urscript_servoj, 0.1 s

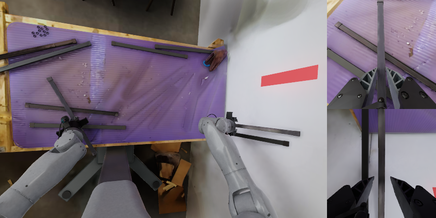R joints -97 -39 61 -75 -94 38 77, 226 -612 254, -2 -89 -45, 100 -2 1, 39. L joints 98 -63 -42 -73 -75 -4 45, 234 214 46, 37 21 -91, 49 -87 0, 20. Camera 308 4 967, -1 -28 -96, 3 -96 28
servoj([-1.6876, -0.6800, 1.0626, -1.3159, -1.6335, 0.6601, 1.3508]) # right
rq_move(136) # right
servoj([1.7049, -1.1080, -0.7245, -1.2684, -1.3080, -0.0698, 0.7880]) # left
rq_move(194) # left

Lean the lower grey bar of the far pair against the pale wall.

servoj([-1.6990, -0.6896, 1.0832, -1.3192, -1.6445, 0.6489, 1.3549]) # right
servoj([1.7048, -1.1065, -0.7271, -1.2722, -1.3095, -0.0696, 0.7920]) # left
rq_move(255) # left
